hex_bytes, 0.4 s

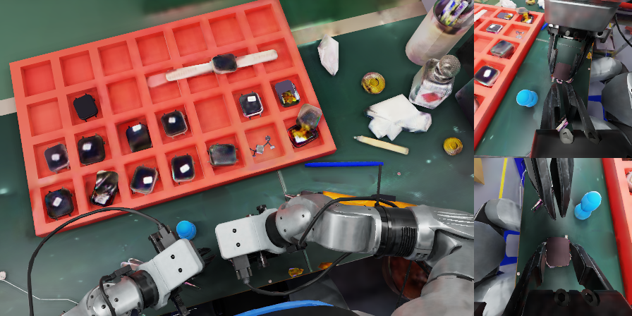R -5 690 64, -60 78 -16, -26 0 97, 34. L -46 661 49, 69 58 42, 52 -1 -85, 5. Camera 716, 0 96 30, 100 0 0

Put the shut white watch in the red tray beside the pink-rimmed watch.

8558076FD7FB7FD7F8B42800800800800800800F3E
